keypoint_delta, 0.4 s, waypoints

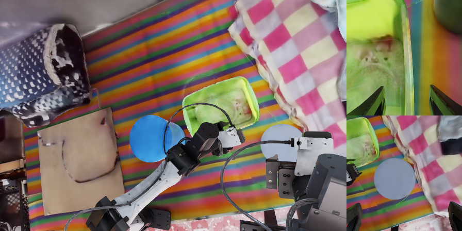R 81 565 -33, 3 89 46, 100 -2 -3, 98. L -99 817 51, 49 78 38, 32 25 -91, 51. Camera 871, -35 93 13, 94 35 0

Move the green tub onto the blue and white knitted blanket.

L497502501500497501503502493
